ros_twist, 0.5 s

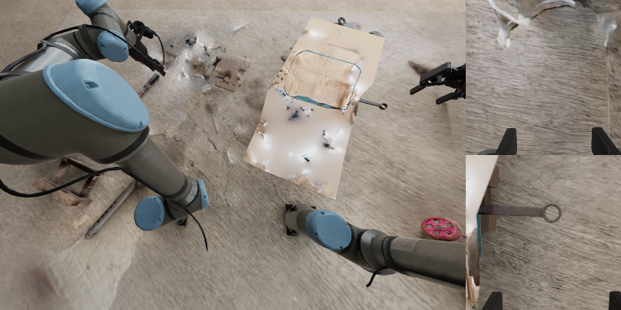R 460 -626 325, 3 9 -100, -31 -95 -9, 88. L 662 440 209, 21 -13 -97, -44 -90 2, 65. Camera 70 -1 764, 30 5 -95, 8 -100 -3

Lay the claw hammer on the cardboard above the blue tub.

right_twist: {linear: {x: 0.000, y: 0.000, z: 0.000}, angular: {x: 0.00, y: 0.00, z: 0.00}}
right_gripper: {position: 0.088}
left_twist: {linear: {x: -0.006, y: 0.281, z: -0.064}, angular: {x: -0.03, y: -0.12, z: 0.00}}
left_gripper: {position: 0.066}
